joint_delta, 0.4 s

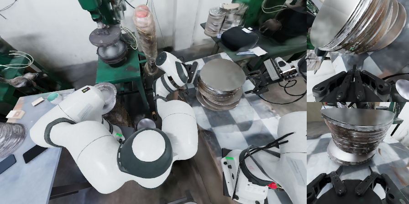R joints -95 69 68 -126 -30 123 -105, 454 -395 34, -8 73 -68, 99 15 4, 90. L joints 60 -83 -104 -129 -133 123 135, 480 -74 52, 42 -48 -77, -81 19 -56, 1. Camera -99 -9 708, 46 19 -87, 21 -97 -10

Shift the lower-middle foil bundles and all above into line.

R488471497478499511514500 L513507504506469491543499
